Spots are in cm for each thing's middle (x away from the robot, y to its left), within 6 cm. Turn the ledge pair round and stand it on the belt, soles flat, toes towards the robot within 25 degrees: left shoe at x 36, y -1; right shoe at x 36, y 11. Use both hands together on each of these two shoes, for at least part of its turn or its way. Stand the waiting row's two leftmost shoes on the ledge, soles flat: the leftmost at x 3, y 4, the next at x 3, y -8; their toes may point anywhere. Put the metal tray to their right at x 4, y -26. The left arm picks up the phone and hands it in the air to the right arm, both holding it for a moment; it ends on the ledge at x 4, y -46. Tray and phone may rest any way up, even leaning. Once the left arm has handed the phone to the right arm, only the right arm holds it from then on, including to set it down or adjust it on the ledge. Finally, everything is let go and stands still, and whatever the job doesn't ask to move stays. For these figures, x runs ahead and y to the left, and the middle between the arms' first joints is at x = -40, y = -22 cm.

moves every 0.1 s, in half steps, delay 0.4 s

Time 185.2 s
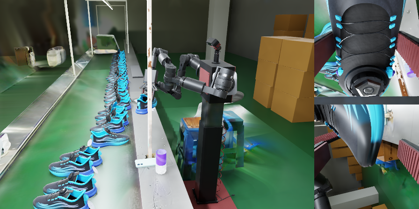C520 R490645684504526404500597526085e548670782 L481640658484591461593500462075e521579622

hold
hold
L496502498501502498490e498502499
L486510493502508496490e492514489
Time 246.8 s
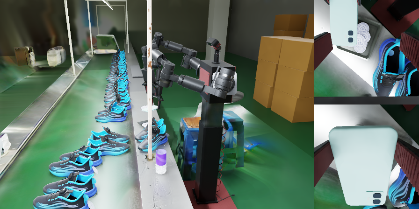C520 R492686724488598484575498434074e498559808 L491643691515597519578500437085e517572607

hold
hold
hold
R500512500
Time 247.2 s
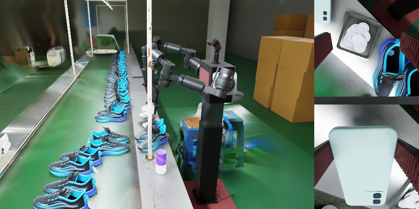C520 R487705750489599488572500430074e501566824 L491643691515597519578500437085e517572607

R500524500
R500530500
R502526501
R502520501
R500516500
R500508500502502501514
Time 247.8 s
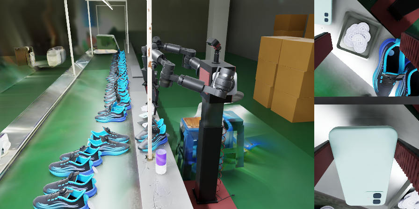C520 R486707749488598487572499431074e500567824 L491643691515597519578500437085e517572607

R500502500502502501512
R502500501500500500511
R501502503500500500507
hold
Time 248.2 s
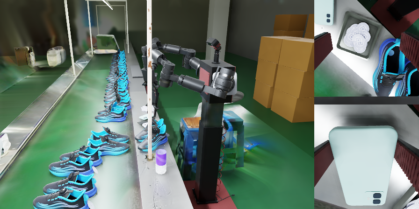C520 R487711749488598487572500430074e499569822 L491643691515597519578500437085e517572607

hold
hold
R503470504
R507440508
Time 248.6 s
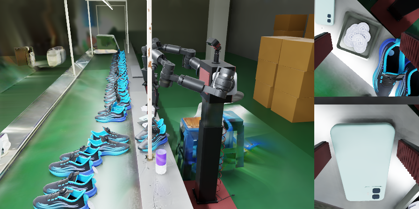C520 R487712749488599488571500430083e499568822 L491643691515597519578500437085e517572607

R507422508
R507416508
R507414508e536450534
R509414509e538454535
R503446504
R498482499
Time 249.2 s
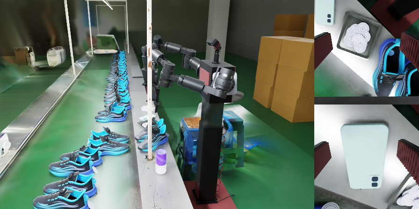C520 R488700751488599489571501430083e503563827 L491643691515597519578500437085e517572607

hold
hold
hold
hold
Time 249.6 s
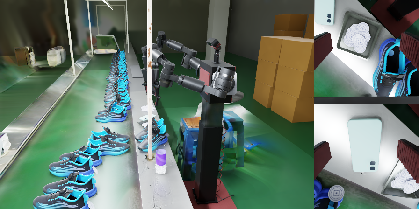C520 R489687752487598488571501430084e508556832 L491643691515597519578500437085e517572607

hold
hold
hold
hold
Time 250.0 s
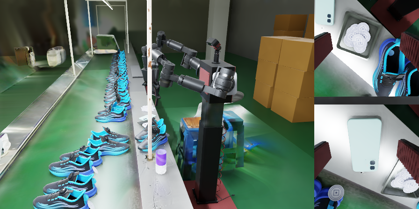C520 R489687752487598488571501430084e508556832 L491643691515597519578500437085e517572607

hold
hold
hold
hold
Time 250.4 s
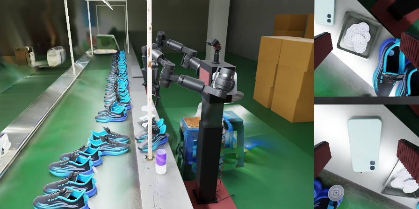C520 R489687752487598488571500430084e508556832 L491643691515597519578500437085e517572607

hold
hold
hold
hold
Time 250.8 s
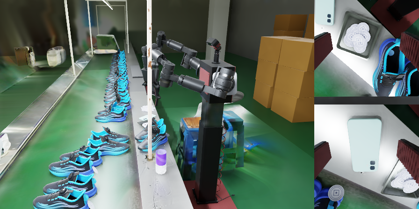C520 R489687752487598488571501430084e508556832 L491643691515597519578500437085e517572607

done
